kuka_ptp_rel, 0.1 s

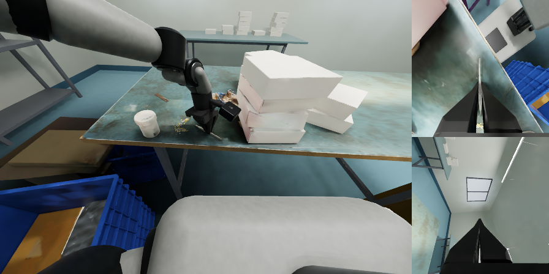R joints -79 72 -38 -97 -19 39 -18, 590 -445 474, 87 -44 23, -17 16 97, 0. L joints -113 47 -100 -110 32 2 -65, 370 48 13, -14 -18 -97, -79 62 0, 5. Torso joints 320. Base. Camera 64 62 304, 69 -1 -73, 0 -100 2

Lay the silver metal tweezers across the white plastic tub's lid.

L: PTP_REL {A1 -0.08, A2 -0.06, A3 -0.04, A4 -0.04, A5 0.29, A6 -0.02, A7 -0.46}
L: GRIP(1.7)
